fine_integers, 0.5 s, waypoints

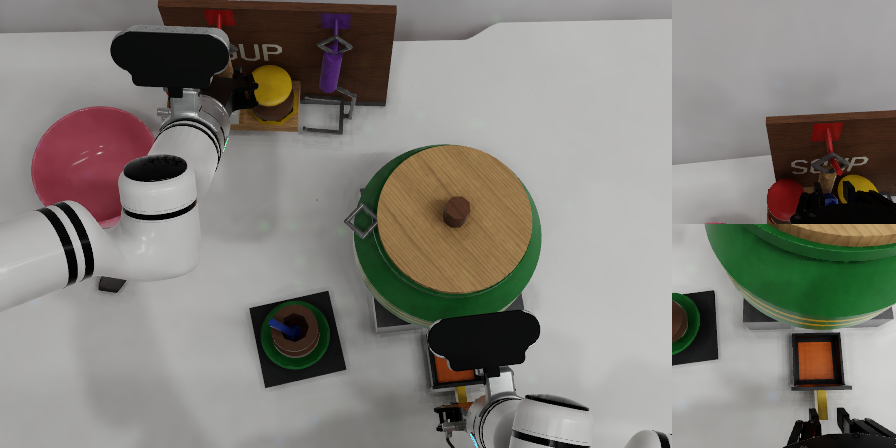R 207 -138 46, 20 3 -98, 8 -100 -1, 23. L 560 117 165, 71 -6 -70, -9 -100 0, 27. Camera 99 11 1040, 31 -1 -95, -4 -100 0
20715,-13831,4626,-31040,-1273,-3232,2317,56038,11736,16521,28670,-1288,12007,2685

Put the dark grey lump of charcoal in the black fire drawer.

20661,-19338,8217,-31110,-1231,-3273,0,51482,14909,17731,29790,-2416,9185,4242
